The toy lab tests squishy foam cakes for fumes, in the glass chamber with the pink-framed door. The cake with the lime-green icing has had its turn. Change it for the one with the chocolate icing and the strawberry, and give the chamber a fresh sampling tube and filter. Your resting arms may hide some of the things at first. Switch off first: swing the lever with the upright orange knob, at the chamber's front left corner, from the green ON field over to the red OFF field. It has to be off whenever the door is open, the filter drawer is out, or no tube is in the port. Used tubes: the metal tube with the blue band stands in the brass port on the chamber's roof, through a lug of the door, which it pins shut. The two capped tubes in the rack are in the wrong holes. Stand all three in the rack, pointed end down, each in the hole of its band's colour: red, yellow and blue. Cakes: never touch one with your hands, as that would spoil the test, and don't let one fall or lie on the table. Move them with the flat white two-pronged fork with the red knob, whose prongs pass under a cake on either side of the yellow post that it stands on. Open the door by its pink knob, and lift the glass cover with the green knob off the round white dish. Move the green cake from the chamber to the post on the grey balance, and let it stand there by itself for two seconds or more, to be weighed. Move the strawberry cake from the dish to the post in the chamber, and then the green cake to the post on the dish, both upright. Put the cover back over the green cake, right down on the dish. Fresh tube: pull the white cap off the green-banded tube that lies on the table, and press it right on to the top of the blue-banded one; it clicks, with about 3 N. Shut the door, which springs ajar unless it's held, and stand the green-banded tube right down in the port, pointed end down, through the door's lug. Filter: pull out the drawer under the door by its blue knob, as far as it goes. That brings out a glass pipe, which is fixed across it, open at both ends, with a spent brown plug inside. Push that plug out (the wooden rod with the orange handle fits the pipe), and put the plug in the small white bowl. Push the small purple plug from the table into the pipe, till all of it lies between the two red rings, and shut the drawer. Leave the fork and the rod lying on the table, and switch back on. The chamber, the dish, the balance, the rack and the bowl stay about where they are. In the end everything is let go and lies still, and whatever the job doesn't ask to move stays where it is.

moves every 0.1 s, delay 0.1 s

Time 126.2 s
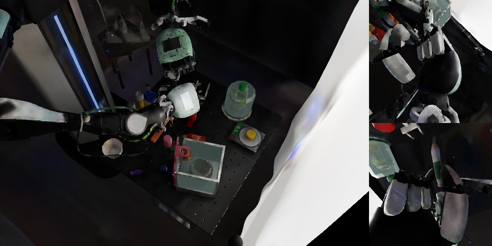C560 R491692394483513598401498483014 L491674394475597495518500402022

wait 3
R486499495
R472498490
R463498485
R475501487
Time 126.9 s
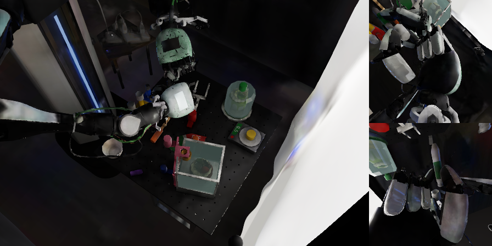C560 R486691393482512598402499482014 L491674394475597495518500402022

R484490483499503501491
R488479478500504500491
R488473474500505499491
R492473470499506499491 L492508504500495500490
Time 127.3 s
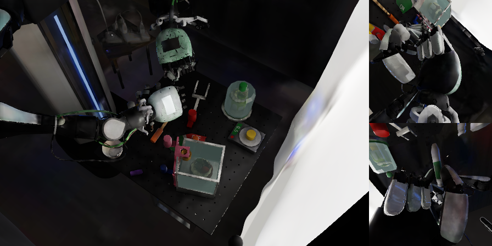C560 R478687387485511598401498485014 L491674394475597495518500402022

R495472470498507499491 L484516507501490500490
R497470471499506499491 L478522511502490498490
R498480481499504498491 L485515508502494498490
R499481480498504498491 L485514508502495498490
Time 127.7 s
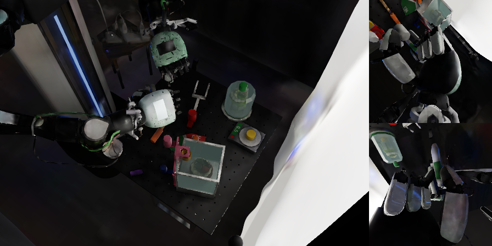C560 R476676378492511599400498492014 L486679396474596492531500405022

R498477477499505500491 L482517508501491498490
R498471473499506498491 L478521511502490498490
R499481481499504498491 L483515507503495498490
R501483478499505498491 L483514507503495498490
